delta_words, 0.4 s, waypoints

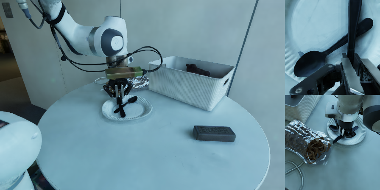R -100 331 604, 0 100 0, -94 0 -34, 15. Camera 354, 1 44 90, 100 -3 0

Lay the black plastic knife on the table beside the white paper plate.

R left 3 up 41 near 2 tipaway 0 close 15
